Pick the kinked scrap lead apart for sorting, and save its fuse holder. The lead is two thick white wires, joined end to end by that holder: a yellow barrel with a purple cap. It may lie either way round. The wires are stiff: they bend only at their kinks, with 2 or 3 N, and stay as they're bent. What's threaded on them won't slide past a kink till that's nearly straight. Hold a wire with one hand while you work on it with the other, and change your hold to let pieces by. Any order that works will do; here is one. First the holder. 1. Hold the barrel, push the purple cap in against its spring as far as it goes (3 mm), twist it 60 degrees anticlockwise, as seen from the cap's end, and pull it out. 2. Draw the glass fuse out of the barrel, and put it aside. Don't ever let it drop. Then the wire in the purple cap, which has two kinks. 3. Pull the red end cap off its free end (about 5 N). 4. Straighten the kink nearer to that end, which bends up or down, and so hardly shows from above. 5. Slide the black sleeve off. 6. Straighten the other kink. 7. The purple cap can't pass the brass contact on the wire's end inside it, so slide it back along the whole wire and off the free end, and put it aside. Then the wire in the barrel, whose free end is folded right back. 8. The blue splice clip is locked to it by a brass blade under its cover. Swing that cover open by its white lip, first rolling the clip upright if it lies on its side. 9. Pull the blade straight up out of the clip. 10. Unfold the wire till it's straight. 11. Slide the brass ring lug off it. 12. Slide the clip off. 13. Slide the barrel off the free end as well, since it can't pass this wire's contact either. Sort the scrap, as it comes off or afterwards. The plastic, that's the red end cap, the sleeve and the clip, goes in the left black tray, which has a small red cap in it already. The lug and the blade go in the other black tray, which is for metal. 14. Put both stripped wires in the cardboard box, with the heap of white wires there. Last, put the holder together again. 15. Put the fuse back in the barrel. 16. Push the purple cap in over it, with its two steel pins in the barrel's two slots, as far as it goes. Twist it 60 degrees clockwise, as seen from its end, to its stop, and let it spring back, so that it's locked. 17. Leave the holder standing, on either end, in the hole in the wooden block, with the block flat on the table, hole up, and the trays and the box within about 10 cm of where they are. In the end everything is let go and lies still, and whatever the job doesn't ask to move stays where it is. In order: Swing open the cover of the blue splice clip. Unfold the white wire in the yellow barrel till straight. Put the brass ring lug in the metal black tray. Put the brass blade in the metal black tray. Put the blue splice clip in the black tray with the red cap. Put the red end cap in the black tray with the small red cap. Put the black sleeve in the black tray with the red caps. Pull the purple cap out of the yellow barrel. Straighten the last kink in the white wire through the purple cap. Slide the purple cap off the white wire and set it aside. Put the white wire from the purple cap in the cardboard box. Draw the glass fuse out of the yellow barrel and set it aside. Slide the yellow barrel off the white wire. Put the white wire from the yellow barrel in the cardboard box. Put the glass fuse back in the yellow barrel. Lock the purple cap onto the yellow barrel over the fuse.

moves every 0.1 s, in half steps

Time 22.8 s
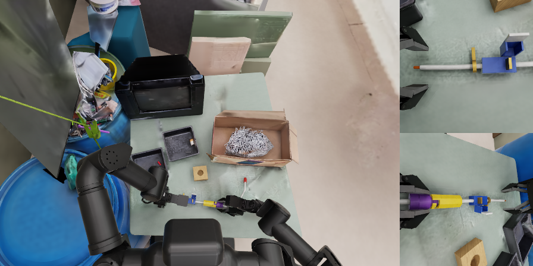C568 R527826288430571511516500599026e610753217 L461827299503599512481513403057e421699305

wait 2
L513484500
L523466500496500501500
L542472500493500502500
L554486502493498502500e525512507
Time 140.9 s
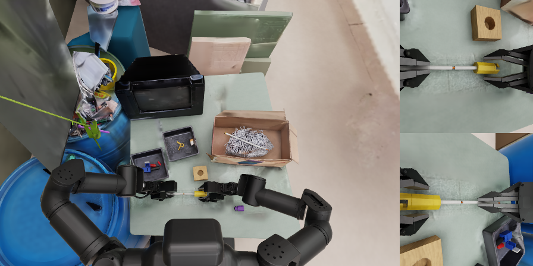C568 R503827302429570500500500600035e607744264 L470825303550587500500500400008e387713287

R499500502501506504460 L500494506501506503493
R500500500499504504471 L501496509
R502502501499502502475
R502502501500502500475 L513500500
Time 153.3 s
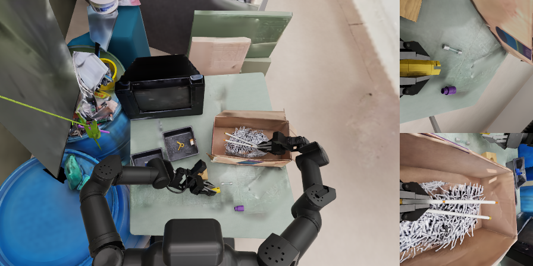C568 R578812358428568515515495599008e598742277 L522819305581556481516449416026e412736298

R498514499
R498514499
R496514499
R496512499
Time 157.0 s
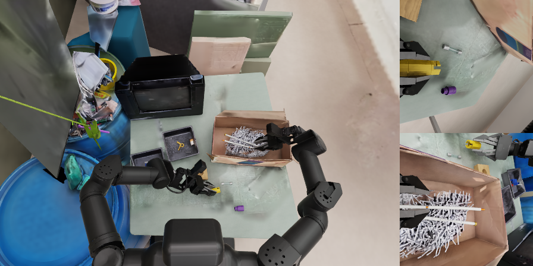C568 R571801356432573498506508600024e603735276 L522819305581556481516449416026e412736298

R459450459490486492500
R458454456492486493500
R460458450492486493500
R456458449492486493500
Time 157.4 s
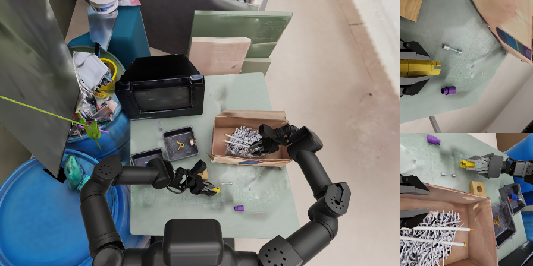C568 R564794346437576486498517599024e609729271 L522819305581556481516449416026e412736298

R457464445492486491500
R456468443495486490500
R472478465498490493500
R474492466502492488500e510500484
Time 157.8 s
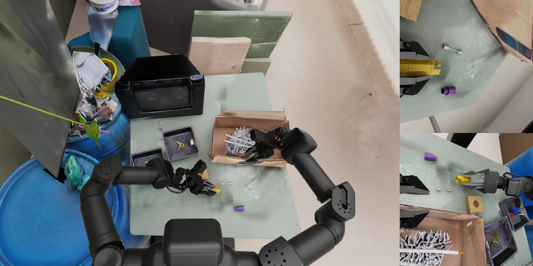C568 R558790336443579478493522597024e613726268 L522819305581556481516449416026e412736298

R468502451502492482500e511500480
R470496464503492491500
R476510471506494487500
R477530462510494478500
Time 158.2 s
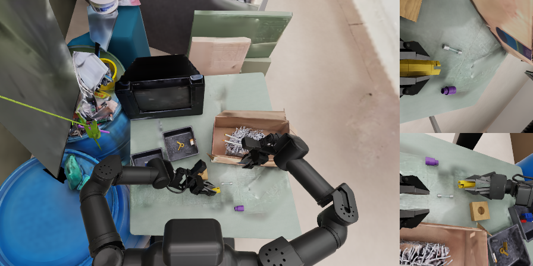C568 R553793328453585478493521597024e614726266 L522819305581556481516449416026e412736298

R469544455511492474500
R474552464515494475500
R484530478509496486500
R483532482509496486500
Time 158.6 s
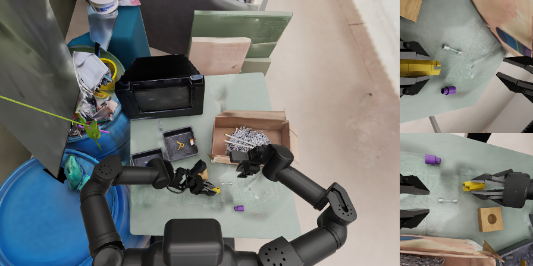C568 R550803322467593483494516598024e614728265 L522819305581555481516448416026e412736298

R487546487518498479500
R481530483511496487500
R484524486508496488500
R489528496514498484500
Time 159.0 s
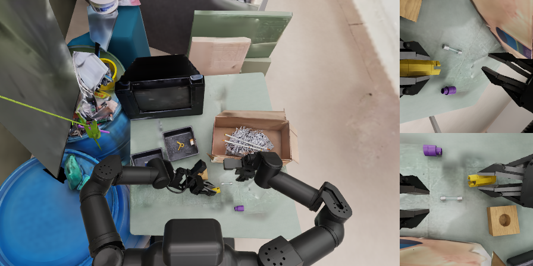C568 R549811319479597490495509599024e613730266 L522819305581555481516448416026e412736298

R481532487511496487500
R486514493506498494500
R488510498506498494500
R491510501509498492500
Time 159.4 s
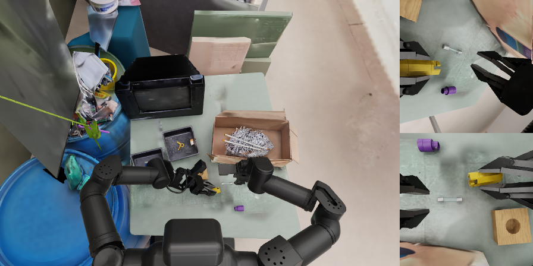C568 R548817317486599494496506600024e611733268 L522819305581555481516448416026e412736298

R486512497508498494500
R489508501508498496500
R487506500508498496500
R489504501506498496500
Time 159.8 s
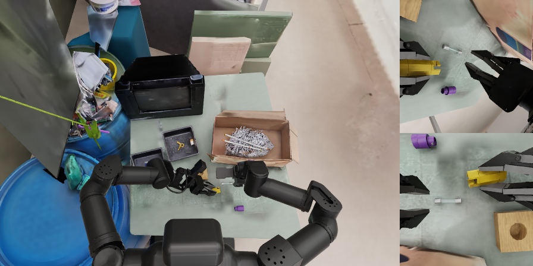C568 R547820316491600497496503600024e609735269 L522819305581555481516448416026e412736298

R487504500506498496500
R490504503508498496500e492516499
R490498503504498499500e497512497
R490494503
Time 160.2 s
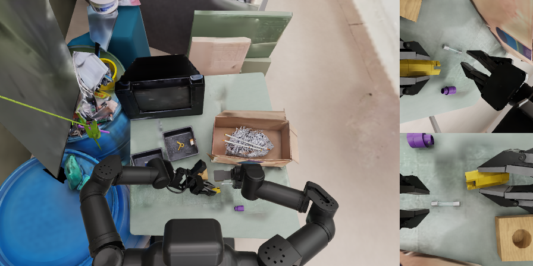C568 R547823315493600498495502600024e608737269 L522819305581555481516448416026e412736298

R492488510
R492490510
R493490508
R493488508
R496492507
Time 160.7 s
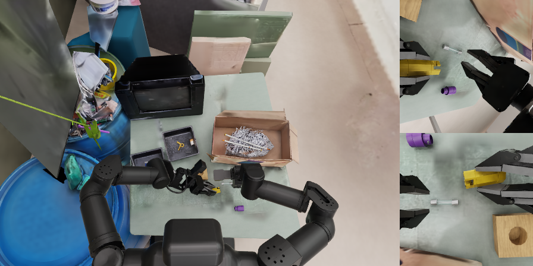C568 R546822316493600498495501600024e608737269 L522819305581555481516448416026e412736298

R499496504
hold
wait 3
R500512500
R500522500500502500500
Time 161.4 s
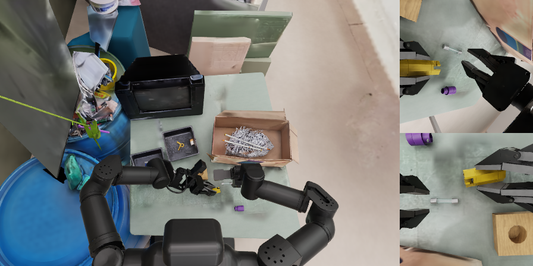C568 R546822316493600499495500600024e608737269 L522819305581555481516448416026e412736298

R499526497
R497516497
R498512499
R498514499
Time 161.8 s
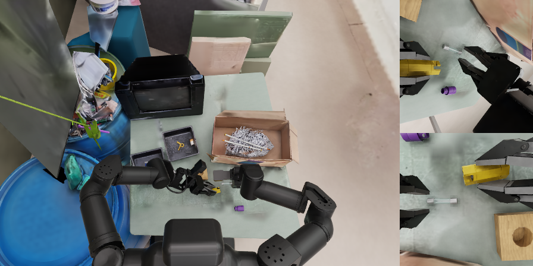C568 R546825316493600499496500600024e607739269 L522819305581555481516448416026e412736298

R498518499
R499518497
R499518497
R499512497
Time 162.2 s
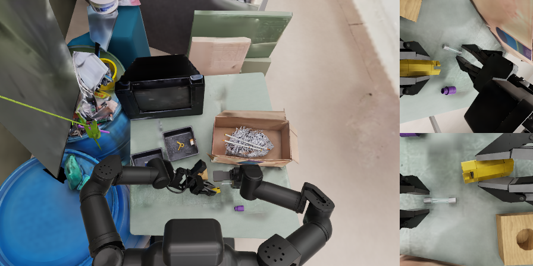C568 R546828316493600499496500600024e606740269 L522819305581555481516448416026e412736298

R499506497
hold
hold
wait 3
R500502500500500500475
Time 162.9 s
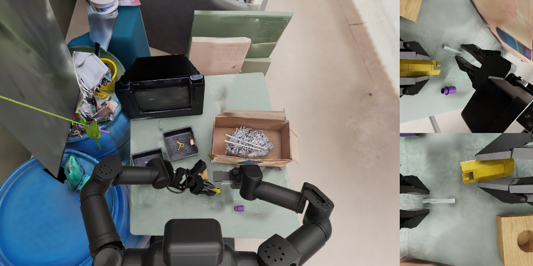C568 R546829316493600499496501600019e606740269 L522819305581555481516448416026e412736298

R501502498500500500475
R501502498500500500486
R501502498500500500490
R499488497501500498490
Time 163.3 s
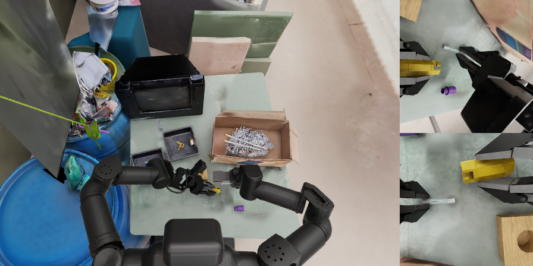C568 R546829316493600499496501600010e606740269 L522819305581555481516448416026e412736298

R499474496503498499490
R495462490503486497490
R498462482504480493490
R493464477507474492490
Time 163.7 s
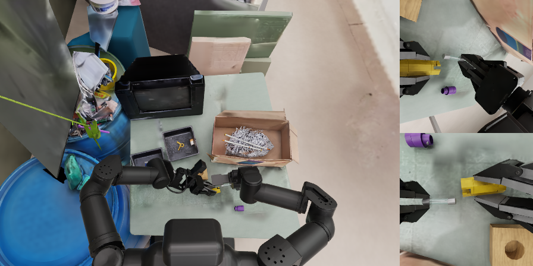C568 R545822313496600501485498599010e608737269 L522819305581555481516448416026e412736298

R494464475508474490490
R495478484504484493490
R498492495
hold
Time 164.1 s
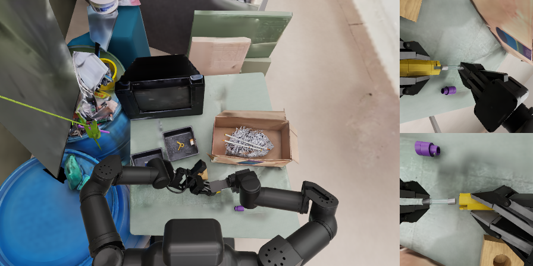C568 R544819310500600504476496597010e608734270 L522819305581555481516448416026e412736298

hold
hold
R494498498
R486500497501502496490
R480500495
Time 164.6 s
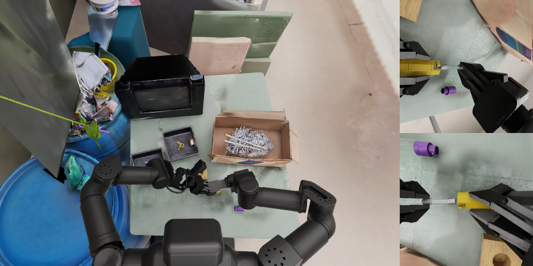C568 R542819310502600504477496597010e606735272 L522819305581555481516448416026e412736298

R475502493
R473502493
R471502492
R474504491
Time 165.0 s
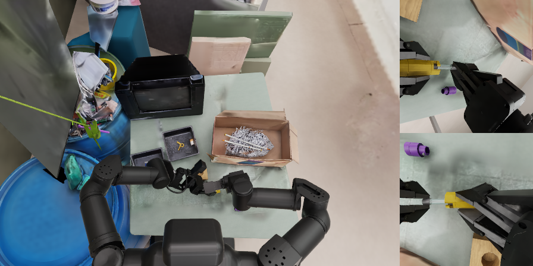C568 R538819309502600504478496597010e603737275 L522820305581556481516449416026e412736298

R481502494
R482502496 L503498499
R487502495 L503498499
R485502495
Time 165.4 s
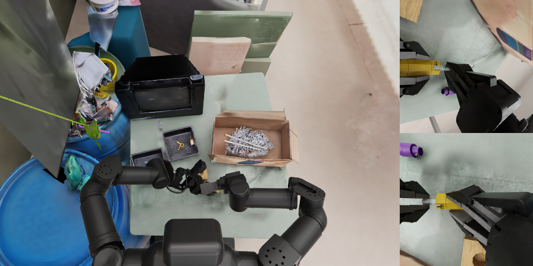C568 R535819308502600504477496597010e601738276 L522820305581556481516449416026e412736298

R485502495
R485502495
R487502495
R492502497
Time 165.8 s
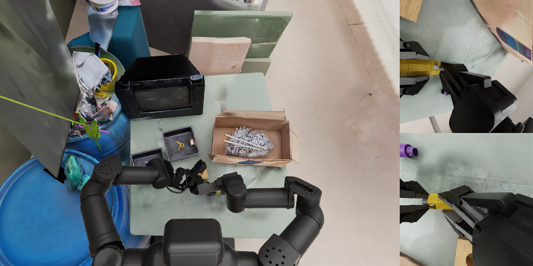C568 R532819307501600504477496597011e599739278 L522819305581556481516449416026e412736298

hold
hold
hold
R500502500498500499532
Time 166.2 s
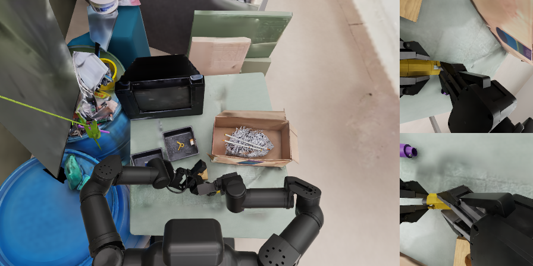C568 R532820307501600504477496597013e599740278 L522819305581556481516449416026e412736298

R502502501498500499532
R502500501500500500526
R500500500500500500508
hold
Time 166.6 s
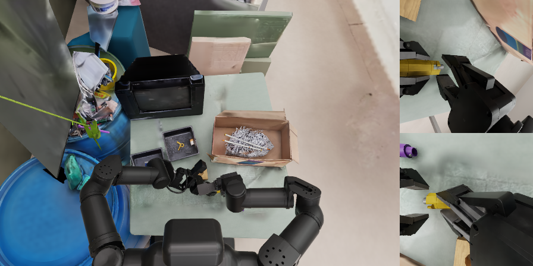C568 R532820307502600504477497597041e599739277 L522819305581555481516448416026e412736298

hold
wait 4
R520496496499502510500 L499494491501510496490
R539492492498502518500 L498488482503520492490
R542494483495506526500 L498486480503524492490
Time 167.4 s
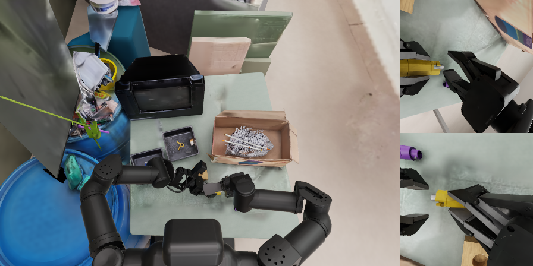C568 R536819306492600502478496597041e607738269 L522817302581552474506448415026e413735298

R526496473493506533500 L498486480503526492490
R525498470494508536500 L498486480503526491490
R527498471495508534500 L498488482503524492490
R529500470493508532500 L497494490501514496490
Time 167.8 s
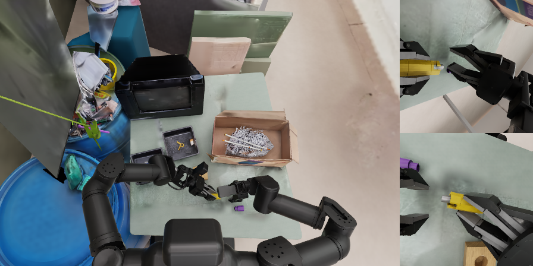C568 R539818299467594498483496598041e618732253 L522814298578548460488449415026e415734299

R531500472495508532500
R531502472495508532500
R533502471493508532500
R531502471493508532500
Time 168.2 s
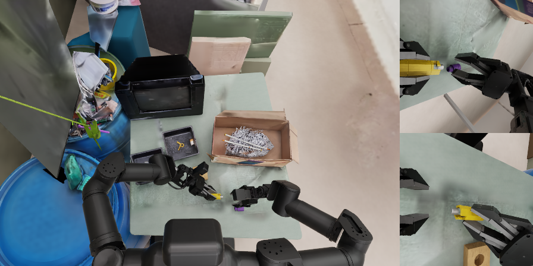C568 R544817294444583497488496599041e623725242 L522814298578548460487450415026e415734299

R534504469493508532500
R524508479494504517500
R521508482495504515500
R511498480497504522500
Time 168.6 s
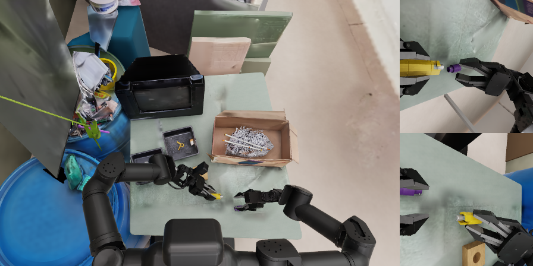C568 R547817289430572496492497600041e624723239 L522814298578548460487450415026e415734299

R522506478496504518500
R515506486497502509500
R510504489497502508500
R506500489496502511500
